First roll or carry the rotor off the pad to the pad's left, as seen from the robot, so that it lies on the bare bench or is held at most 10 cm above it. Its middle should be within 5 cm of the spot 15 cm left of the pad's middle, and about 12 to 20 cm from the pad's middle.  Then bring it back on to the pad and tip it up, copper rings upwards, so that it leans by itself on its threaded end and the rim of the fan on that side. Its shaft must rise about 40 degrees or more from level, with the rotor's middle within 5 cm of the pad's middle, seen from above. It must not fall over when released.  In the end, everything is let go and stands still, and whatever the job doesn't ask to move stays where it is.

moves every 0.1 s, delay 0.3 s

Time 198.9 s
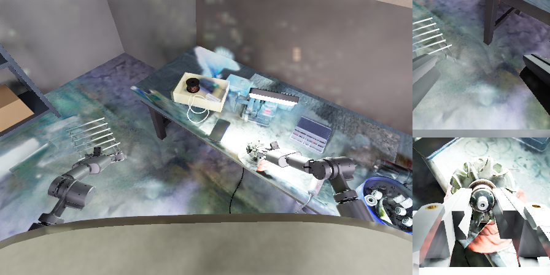C553 R567691376478572566595500531022e611635253 L395692371497566575600498505079e395637235 E500554

R501504498
R501504498
R500503498
R500502498
R500502499500500500520
R501502499500500500520
R500501499500500500519
R500501499500500500507
hold
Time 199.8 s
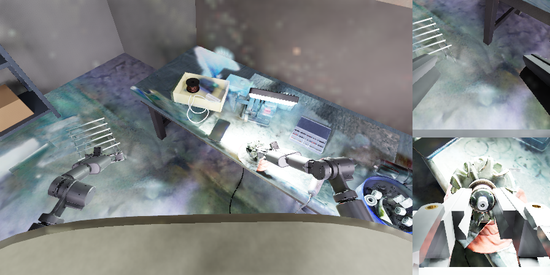C553 R567691376478572566595500531029e611635253 L395692371497566575600498505079e395637236 E500554

hold
hold
R501495496500500500519
R502490492500500500519
R505483485500500500514
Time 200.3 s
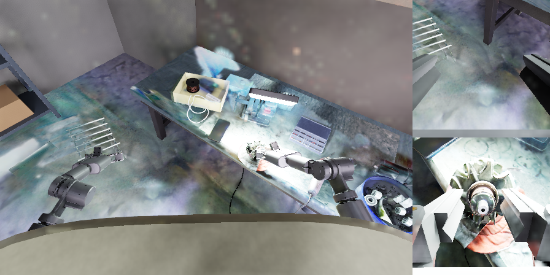C553 R567691376478572566595500531040e611635253 L395692371497566575600498505079e395637236 E500554

R506476480
R506477481
R505480482
R504486487
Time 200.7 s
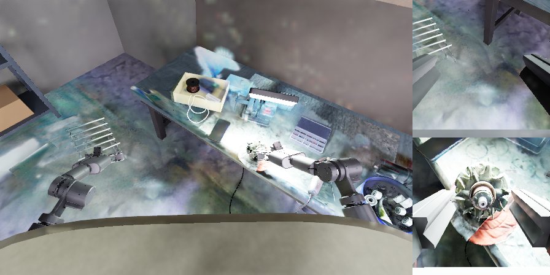C553 R568685372478571567595500531058e613636249 L395692371497566575600498505079e395637236 E500554

R503491491
R501496496
hold
hold
